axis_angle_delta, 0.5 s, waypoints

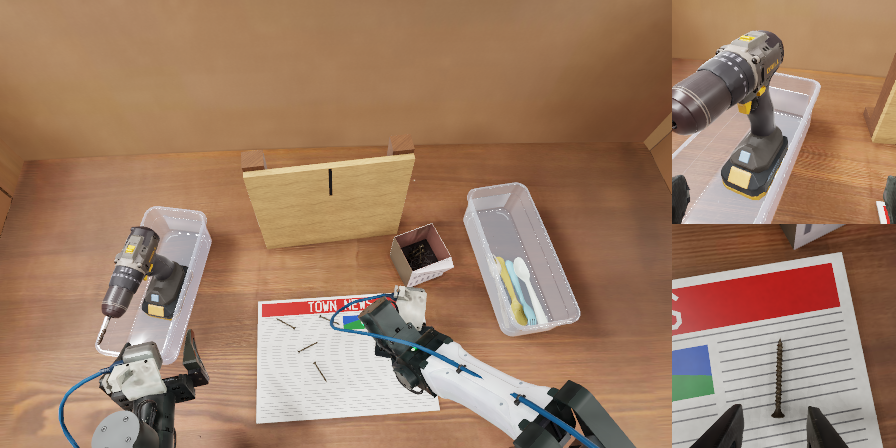R 278 -109 41, 47 -8 -88, -17 -99 0, 30. L 224 303 209, 96 17 -24, 18 -98 2, 95. Camera 45 21 933, 47 -1 -88, -3 -100 -1

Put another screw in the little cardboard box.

right position: 0.3 -0.7 -3.6; rotation: -0.33 -0.84 -0.42 4.2; gripper: 3.1
left position: 0.0 0.0 0.0; gripper: 9.5
